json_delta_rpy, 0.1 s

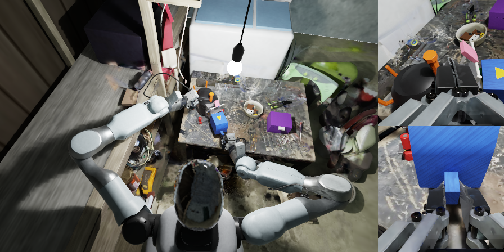R 530 -147 83, 85 29 -43, 32 -95 0, 14. L 641 -35 273, 52 -75 -41, -85 -45 -28, 0. Camera -97 19 1188, 52 2 -85, 3 -100 -1

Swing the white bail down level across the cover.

{"right": {"position": {"x": 2.8, "y": -1.3, "z": 0.3}, "grip": 0.00}, "left": {"position": {"x": 1.3, "y": -4.3, "z": -1.4}, "rotation": {"roll": -0.1, "pitch": -0.4, "yaw": -1.4}}}
